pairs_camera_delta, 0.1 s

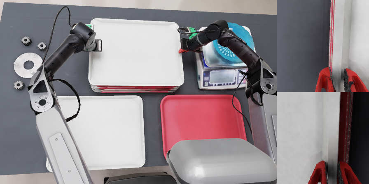R 212 -194 988, -39 19 90, 92 8 38, 8. L -221 -195 931, -13 0 99, 99 0 13, 10. Camera 1010, 13 -27 -95

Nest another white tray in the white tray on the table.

R: position x=+0 y=-2 z=-3 rotation rx=+0.1 ry=+0.1 rz=-0.1 grip=-8 | L: position x=+0 y=-2 z=-2 grip=-10
